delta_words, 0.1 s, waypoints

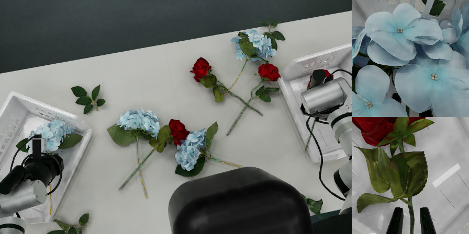R 490 1093 338, 30 95 8, 89 -25 -37, 21. L -418 1096 180, -1 81 59, 100 0 2, 21. Camera 1158, 0 96 28, 100 0 0

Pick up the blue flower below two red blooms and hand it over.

R down 1 tipaway 0 open 1 L down 1 near 1 tipaway 0 open 1
